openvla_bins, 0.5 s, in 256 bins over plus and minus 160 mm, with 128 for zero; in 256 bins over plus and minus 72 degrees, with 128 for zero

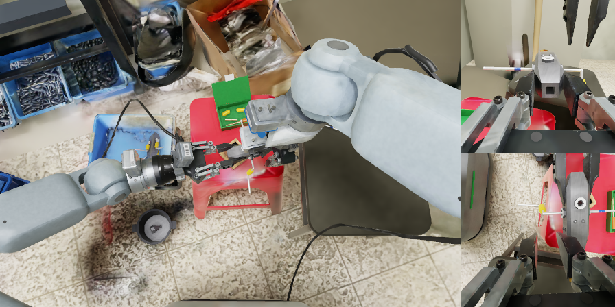R 74 13 712, -18 36 92, -23 -92 32, 23. L 20 -2 758, 97 -22 7, 22 89 -39, 29. Camera 1285, -1 -31 -95

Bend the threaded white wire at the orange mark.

117 96 115 121 95 139 0 128 128 128 90 137 126 0
